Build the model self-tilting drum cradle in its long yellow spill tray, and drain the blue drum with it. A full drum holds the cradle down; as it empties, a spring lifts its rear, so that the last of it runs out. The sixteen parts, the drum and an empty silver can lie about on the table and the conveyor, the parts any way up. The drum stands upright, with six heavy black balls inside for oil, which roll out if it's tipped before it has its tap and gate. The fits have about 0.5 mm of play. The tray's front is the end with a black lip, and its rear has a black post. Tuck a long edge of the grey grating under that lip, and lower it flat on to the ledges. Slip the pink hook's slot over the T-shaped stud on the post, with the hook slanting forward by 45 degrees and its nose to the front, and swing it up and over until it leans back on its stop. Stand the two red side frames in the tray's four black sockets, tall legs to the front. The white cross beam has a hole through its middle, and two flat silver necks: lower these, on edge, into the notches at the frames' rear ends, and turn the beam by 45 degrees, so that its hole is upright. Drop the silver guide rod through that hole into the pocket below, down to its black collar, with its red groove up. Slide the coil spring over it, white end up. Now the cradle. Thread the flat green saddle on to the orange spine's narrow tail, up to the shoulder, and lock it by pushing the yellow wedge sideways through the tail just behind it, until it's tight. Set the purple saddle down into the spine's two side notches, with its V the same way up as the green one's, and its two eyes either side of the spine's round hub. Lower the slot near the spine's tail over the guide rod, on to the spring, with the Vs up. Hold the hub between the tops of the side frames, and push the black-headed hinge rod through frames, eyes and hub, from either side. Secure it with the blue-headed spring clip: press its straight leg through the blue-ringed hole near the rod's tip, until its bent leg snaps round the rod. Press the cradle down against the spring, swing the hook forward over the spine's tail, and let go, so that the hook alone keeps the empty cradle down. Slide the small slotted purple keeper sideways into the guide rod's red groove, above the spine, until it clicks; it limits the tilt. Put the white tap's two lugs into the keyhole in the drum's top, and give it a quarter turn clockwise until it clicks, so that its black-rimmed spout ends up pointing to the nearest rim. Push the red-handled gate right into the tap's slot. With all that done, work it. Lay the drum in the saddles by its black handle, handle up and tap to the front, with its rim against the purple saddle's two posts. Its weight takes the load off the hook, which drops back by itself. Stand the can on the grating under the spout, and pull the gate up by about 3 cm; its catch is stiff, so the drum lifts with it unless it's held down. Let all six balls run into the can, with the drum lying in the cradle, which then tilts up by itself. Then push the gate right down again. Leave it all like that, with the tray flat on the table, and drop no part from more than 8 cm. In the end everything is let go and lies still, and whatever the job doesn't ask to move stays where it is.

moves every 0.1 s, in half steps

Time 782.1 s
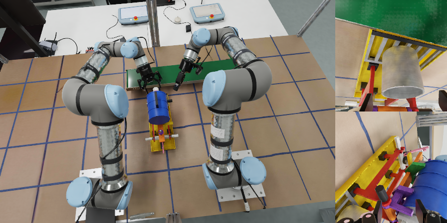C565 R507709382461552424493416447048 L477727390534571438588500548087

R456506495636354541500
R450484516631354534500
R443462533622356527500
R438440543614364520500
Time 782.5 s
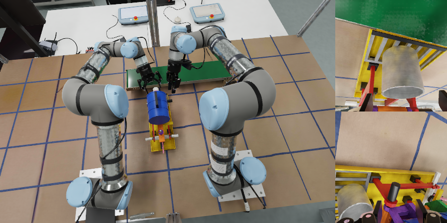C565 R502709381488582444539452421048 L477727390534571438588500548087

R436422546603376513500
R436412542592390507500
R441408537578408504500
R450416528564426502500
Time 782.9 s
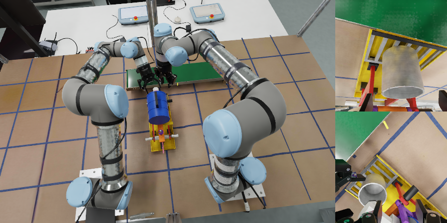C565 R494700387503599484581489442048 L477727390534571438588500548087

R461434519546448500500
R474454511530466500500
R485472504516480500500
R492484501508490499500
